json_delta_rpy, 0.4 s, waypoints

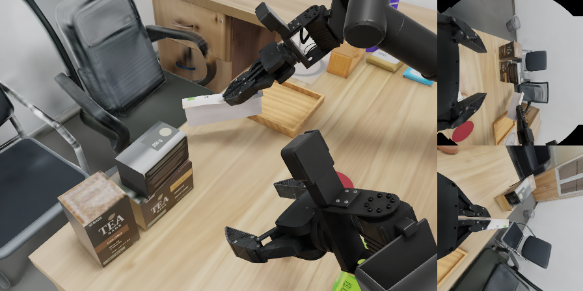R 596 -51 150, 54 53 -65, 71 -71 2, 9. L 374 220 198, 80 -14 -59, -15 -99 3, 108. Camera 208 523 685, 42 -57 -71, -81 -59 0

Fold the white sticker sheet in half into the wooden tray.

{"right": {"position": {"x": 3.1, "y": -16.9, "z": 11.1}, "rotation": {"roll": 1.4, "pitch": 0.1, "yaw": -20.8}, "grip": 0.00}}
